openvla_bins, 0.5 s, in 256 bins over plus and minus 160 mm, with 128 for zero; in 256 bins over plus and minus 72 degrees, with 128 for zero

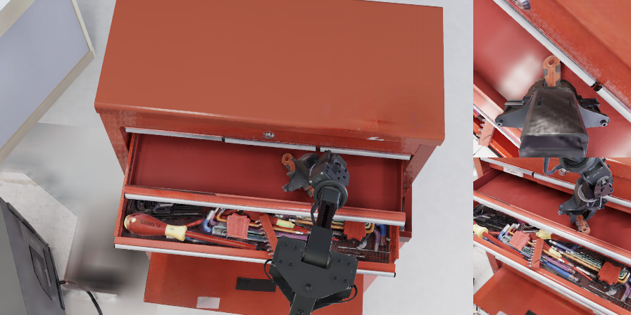R 115 30 1217, -24 2 97, 81 -54 22, 19. Camera 1305, 0 -39 -92

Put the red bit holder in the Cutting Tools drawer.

128 127 128 129 128 128 168
